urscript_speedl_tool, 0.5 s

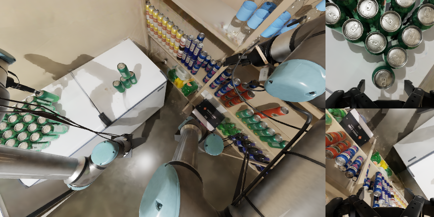R 342 347 316, -3 89 46, -100 0 -6, 88. L -901 620 289, 0 100 0, -97 0 25, 87. Camera 768, 3 96 27, 100 -3 0

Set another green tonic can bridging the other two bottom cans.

speedl(in_tool([0.000, 0.000, 0.000, 0.00, 0.00, 0.00]), a=5) # right
rq_move(0) # right
speedl(in_tool([0.000, 0.001, 0.056, 0.00, 0.00, 0.00]), a=5) # left
rq_move(0) # left
